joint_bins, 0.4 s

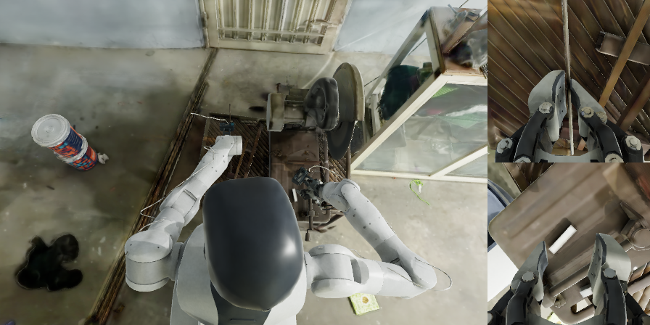R joints -104 -16 79 -119 -32 -21 44, 347 -242 149, 34 48 -81, 82 -57 0, 46. L joints 53 -93 -53 -54 65 33 -66, 541 81 70, 34 2 -94, 8 -100 1, 3. Camera -25 8 1343, 37 0 -93, 6 -100 2

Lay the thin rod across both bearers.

128 128 128 128 128 128 128 94 154 137 154 77 135 114 115 0
